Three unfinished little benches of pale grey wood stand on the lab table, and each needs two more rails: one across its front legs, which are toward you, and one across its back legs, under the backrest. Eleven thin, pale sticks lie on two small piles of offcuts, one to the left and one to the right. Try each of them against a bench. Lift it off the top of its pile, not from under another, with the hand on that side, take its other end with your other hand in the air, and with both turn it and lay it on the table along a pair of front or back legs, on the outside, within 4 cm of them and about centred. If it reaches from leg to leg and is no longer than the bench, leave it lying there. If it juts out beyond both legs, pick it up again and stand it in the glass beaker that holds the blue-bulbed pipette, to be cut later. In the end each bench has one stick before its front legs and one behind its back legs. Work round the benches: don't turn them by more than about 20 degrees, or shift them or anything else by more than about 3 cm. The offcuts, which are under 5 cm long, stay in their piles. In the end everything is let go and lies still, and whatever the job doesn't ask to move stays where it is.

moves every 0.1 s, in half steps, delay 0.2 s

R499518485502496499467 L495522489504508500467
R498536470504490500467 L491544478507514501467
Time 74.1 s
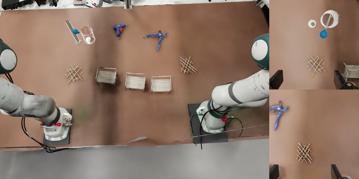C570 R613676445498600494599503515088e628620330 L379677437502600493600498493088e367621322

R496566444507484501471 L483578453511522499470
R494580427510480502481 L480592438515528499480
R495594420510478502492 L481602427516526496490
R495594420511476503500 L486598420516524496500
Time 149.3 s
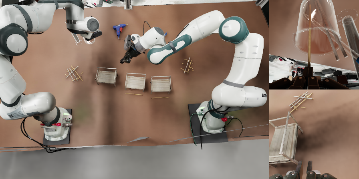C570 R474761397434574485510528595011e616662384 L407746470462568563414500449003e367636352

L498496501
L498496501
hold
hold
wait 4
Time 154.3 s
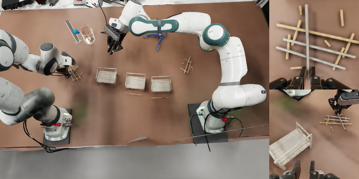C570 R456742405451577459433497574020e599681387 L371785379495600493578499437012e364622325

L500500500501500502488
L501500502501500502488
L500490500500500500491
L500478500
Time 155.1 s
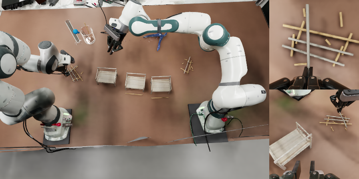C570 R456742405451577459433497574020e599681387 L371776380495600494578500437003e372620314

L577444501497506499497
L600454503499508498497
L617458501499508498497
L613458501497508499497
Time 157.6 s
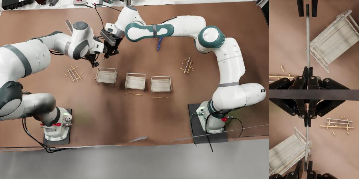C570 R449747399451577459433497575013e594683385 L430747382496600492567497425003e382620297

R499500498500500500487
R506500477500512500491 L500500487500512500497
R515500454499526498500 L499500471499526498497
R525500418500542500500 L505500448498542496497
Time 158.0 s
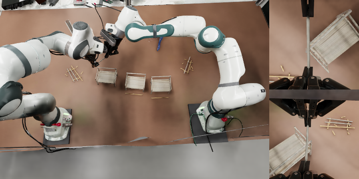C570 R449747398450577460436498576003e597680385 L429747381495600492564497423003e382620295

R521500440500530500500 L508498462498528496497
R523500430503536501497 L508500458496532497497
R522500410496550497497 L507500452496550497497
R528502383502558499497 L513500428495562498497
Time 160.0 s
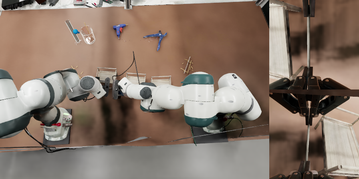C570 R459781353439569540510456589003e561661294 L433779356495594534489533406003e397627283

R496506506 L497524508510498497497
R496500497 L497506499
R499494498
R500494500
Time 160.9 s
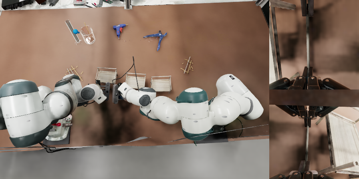C570 R459784353441568543509453588003e560669285 L433785357496591542490541409003e408633279

hold
R500498500500500500514 L500498500500500500514
R500498500500500500508 L500498500500500500508
R500490500496500502506 L501484497492500502507
R502488499491500500500 L504468495485500501500
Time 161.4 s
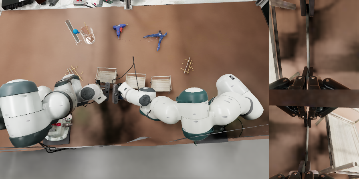C570 R459783353440568543509453588015e560667286 L433785357495591541490541409013e405632280

R501480497487500500500 L503448492474500502500
R500476500487500500500 L502438495472502503500
R499470498483500502500 L502404495462500506500e372464487
R499464494479500502500 L503372492451500505500e372478460
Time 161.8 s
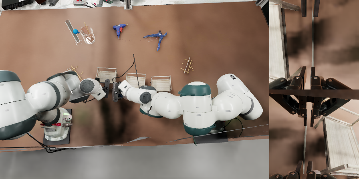C570 R459778353440570537511461591011e562659294 L433776356494596528490527404011e392625283

R500444504476502501500 L501350497445502503500e384488453
R500434513475506499500 L503336496441506499500e402492462
R499446512481506498500 L483372511450514490500e427492485
R498460510487506497500 L459422534465522484500e454492507
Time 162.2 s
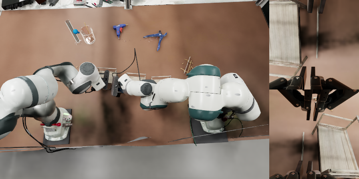C570 R459767354439574528514475596011e567649304 L431760358489599508490507401011e380622282

R497468515492510497509 L424502563486528480500
R495460521492512497509 L415550575499530480500
R494452546487524497506 L408554583499530476500
R494454564481532498500 L408546585496532475500
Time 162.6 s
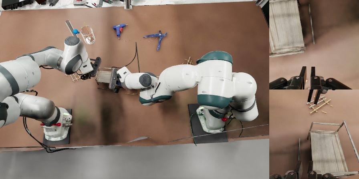C570 R458758357442577527520482596020e573641312 L418755368501600492470493405011e373620287

R490470581477538498500 L411544586494532476500
R487488590472544498500 L412546587494532479500
R486504597472546503500 L410544588492532479500
R480508593471546506500 L408544585492534479500
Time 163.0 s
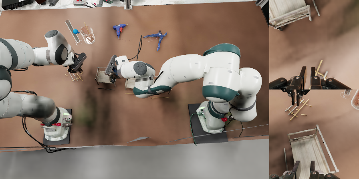C570 R457751376451582529551500586020e575639319 L395767386517597484444496417011e369620314

R485522584475540508500 L410542584490534480500
R484528580479536506500 L412542583486532482500
R488530556485526505500 L432532568488526486500
R488526538489518505500 L447522554493518490500
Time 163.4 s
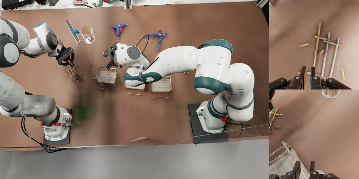C570 R455754393455585529572516567020e572643326 L379776400525593472427499432011e365626335

R492512515493508504500 L477504525498508496500
R496504506 L494496510
L502496504
L499496503
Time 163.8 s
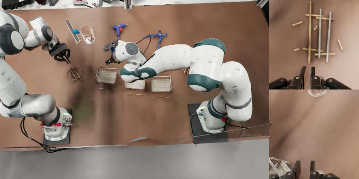C570 R454757397455585528577520561020e569647329 L372779406527590466422501438011e362632347

L497496504
L497496504
hold
hold
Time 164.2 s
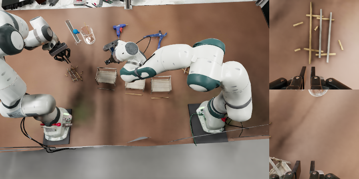C570 R454757397456585528577520561020e569647329 L372779407527590467422500438011e362631346

hold
L512512487
L524524472
L527532468
L520532478
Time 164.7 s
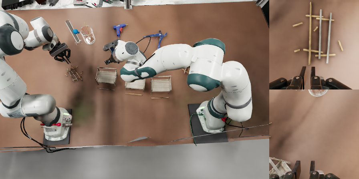C570 R454757397456585527577520561020e569647330 L374781404526590467422500438011e362632346

L509520491
L505514497e481506507
L503504501e481504503
hold
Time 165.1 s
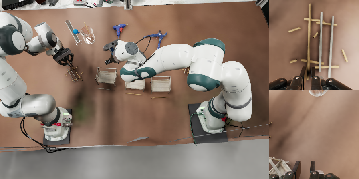C570 R454757397456585527577520561020e569647330 L377785401527591467422500438011e362632347

L500502500500502500488
L504502500500502500488
L498492501500500500491
L496480500
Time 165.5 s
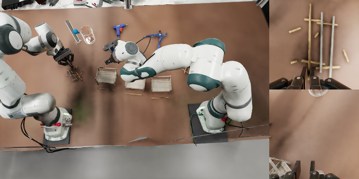C570 R454757397456585527577520561020e569647330 L377785401526591467421500438003e360632347

L501446497
L503420496e498466443
L520406508e502466438
L533410517
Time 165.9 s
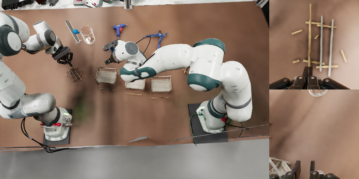C570 R454757397456585527577520561020e569647330 L377776401527591467422501438003e361629342

L567422535501500497497
L586428546502500495497
L594448553504500494497
L596462557502500495497
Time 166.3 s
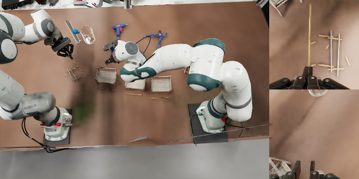C570 R454757397456585527577520561020e569647330 L391758410528591469422503438003e364626336

L600492559502500495497
L600512559502500495497
L594532557504500494497
L593536556504500494497
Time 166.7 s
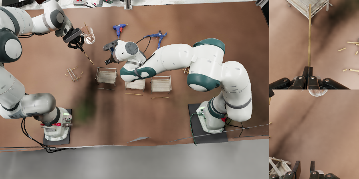C570 R454757397456585527577520561020e569647330 L410756420531590471422507438003e367629342

L572528544
L553520534
L522506516
L507500505
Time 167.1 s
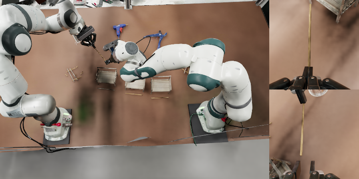C570 R454757397456585527577520561020e569647330 L425762430534590472422510438003e369636352

L497498499
L496498497
L500498496
hold
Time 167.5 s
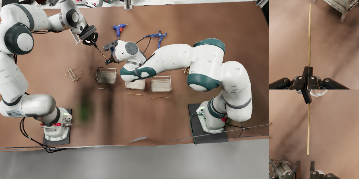C570 R454757397456585527577520561020e569647330 L426763431534590472422510438003e369637354

hold
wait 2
R487508514
R472518530
R468526534
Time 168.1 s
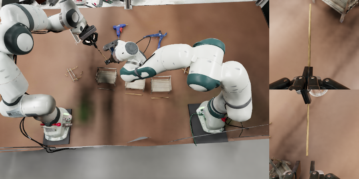C570 R453758398455585528577520561020e568649331 L426763430534590472422510438003e369637354

R471528526
R482516509500500500493
R490510503500500500493
hold
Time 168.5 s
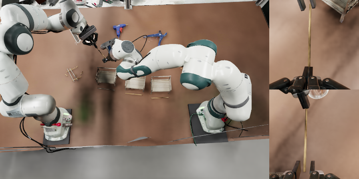C570 R448763403456585528577520561018e565655334 L426763430534590472422510438003e369637354

hold
R500498500500500500487
R500498500500500500487
R514508493498484501491 L501508484500484500497
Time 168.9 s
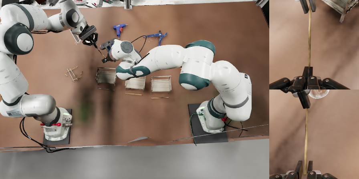C570 R447763403456585528577520561009e565656335 L426763430534590472422510438003e369636353

R531518486497470504500 L502518465499470503497
R548530484494456505500 L509530435498448505497
R538518487496464505500 L508518453499464503497
R537520485492458506497 L509524442499460503497
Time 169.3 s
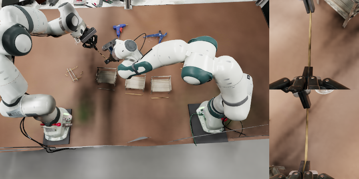C570 R454768401450585515561522576004e571654346 L427767422538590480440507421003e370633349

R523512488496468506497 L506512463495472503497
R537524488492456506497 L512526440497462504497
R544530484493442504497 L518530426493442504497
R538548474490444503497 L516556409497446504497
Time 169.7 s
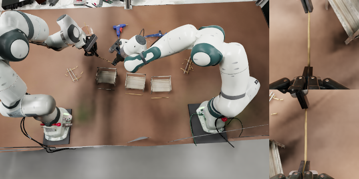C570 R460772399446584500540525588003e581656361 L429770413541590485460503408003e372630343

R526556471493458504497 L511566420500460504497
R503550467498480501497 L499562449497480499497
R497534477 L494550476
R497510490 L495524496
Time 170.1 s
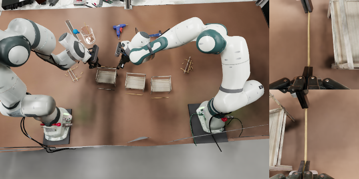C570 R466783393448583478510532594003e589662373 L432782396542591495489500401003e375629341

R498504492 L495516496
L498506501
L496504502
L496504502
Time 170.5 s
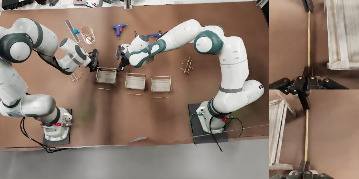C570 R466785391448583478510531594003e588665374 L432785395543590495489500401003e374631345

L496504502
L496504502
L496504502
L496502502
hold
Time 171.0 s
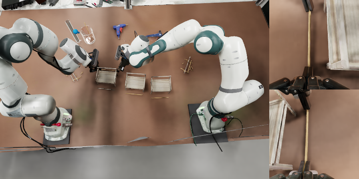C570 R465785391448583479510531595003e588665374 L432786395543590495489500401003e374631345

hold
hold
R500498500500500500514 L498502501501500502514
R500498500500500500508 L498502501501500502513
R508490503500500500506 L500500500498500501511
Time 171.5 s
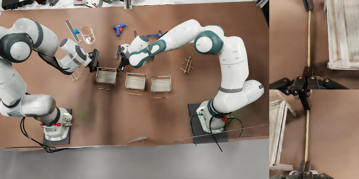C570 R465785391448583479510531595010e588664374 L431786396542591496490501401009e374631345

R500500500 L500500500500500500500
R500500500 L500500500
R496504497
R499502503
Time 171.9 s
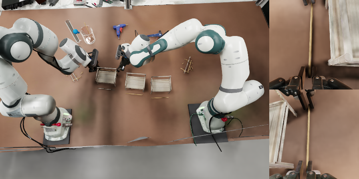C570 R466784391448583479510531595011e589663374 L430786396542591497490501401016e374631345

R501498506 L506500495497502499500
R505492509 L512498492
R520464512 L512498492
R532440515 L510498493
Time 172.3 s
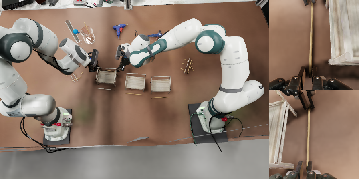C570 R466783392448583479510531595011e590661374 L430786396542591496489501401015e374631345

R536418518502500499500 L506498495
R527414518 L507498496
R515434512503500501500 L507498496
R510452511 L505498497
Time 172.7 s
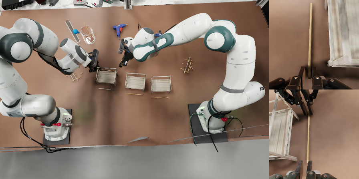C570 R473767396448583480511529595011e597653371 L431786395542591496489500401015e375631345

R505484504
R498496501
R497502499
R496502500
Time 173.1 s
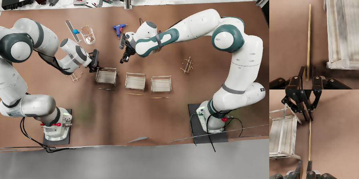C570 R474761397448583481510529595011e600648369 L431786395542591495489500401015e375631345

R496502500
R496502500
R496500502
hold
hold
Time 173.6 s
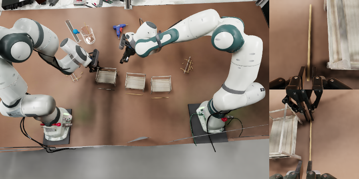C570 R474761397448583481510529595011e600648369 L431786395542591495489500401015e375631345

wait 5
R513502503502496499500 L509502500
R527504504503492496500 L518504500500504500500
R562506511504484494500 L516504501
R584506515504478491500 L507504501
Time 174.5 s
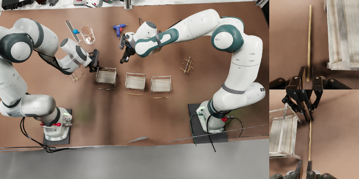C570 R476762398449584480508528596011e601647369 L433786395542591495488500401015e375631345

R606508518504472491500 L498504501500498500484
R610510518506468490500 L500502500500500500484
R615512518508468489500 L501494502500500500488
R615510518509470491500 L501484502
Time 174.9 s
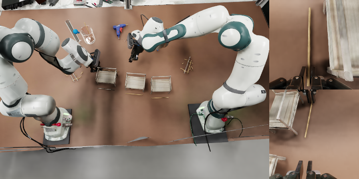C570 R496765402459587474490524597011e609643369 L434786395542591494488500401003e375631345

R614510516509470491500 L500476500
R615512518509468491500 L499476498
R613512519509468491500e545484491 L501478497
R614512521510470493500e544484489 L502478499
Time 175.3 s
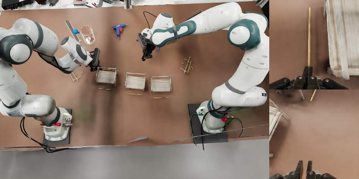C570 R523767407473592472466518592011e619639366 L434782395542591495488500401003e376629341

R616514520510470493500 L499476498
R615512518510470493500 L499476498
R612510517512470494500 L499478498
R616512520512470494500 L499478498
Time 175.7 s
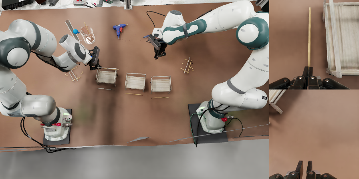C570 R546770412483595474446513583011e626635363 L434777395542591495488500401003e376627336

R616514520512470496500 L498478501
R611514520512470496500 L499476503
R614514521512470496500 L498472505500502504497
R614514521513470495500 L496470509501504506497
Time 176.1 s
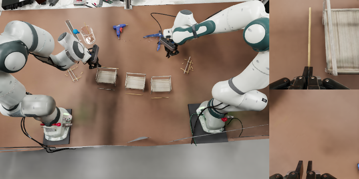C570 R570773417491597479428508569011e632632358 L434772396542591495487500401003e376624331

R612514522513470498500 L485454532502512517497
R614514521513472500500 L477442557504518525497
R611514520513472500500 L467430584507524537497
R604514519513472500500 L465430594510530542497
